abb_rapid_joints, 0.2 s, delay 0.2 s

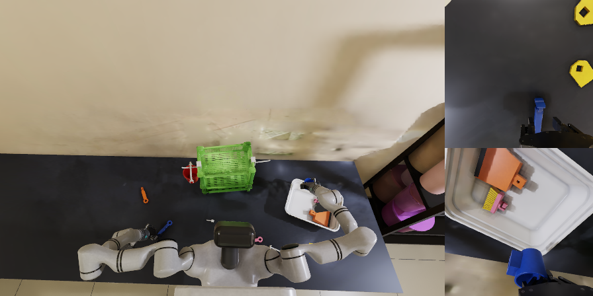R joints 20 45 -121 -89 -95 -39 3, 440 -427 195, 57 3 -82, -17 98 -9, 6. L joints 14 -42 133 103 76 22 50, 176 405 62, 28 -19 -94, 60 80 2, 39. Camera -126 14 1422, 54 2 -84, 3 -100 -1
T_ROB_R: MoveAbsJ [20.1,44.6,-120.7,-88.7,-95.3,-39.0,3.5], vmax, fine, tool0;
T_ROB_R: g_MoveTo 5.9;
T_ROB_L: MoveAbsJ [14.2,-41.7,132.6,103.3,75.7,22.1,50.5], vmax, fine, tool0;
T_ROB_L: g_MoveTo 39.1;

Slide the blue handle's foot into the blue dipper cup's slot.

T_ROB_R: g_MoveTo 0.0;
T_ROB_L: MoveAbsJ [11.0,-45.3,134.5,99.7,77.4,23.1,49.4], vmax, fine, tool0;
T_ROB_L: g_MoveTo 40.0;
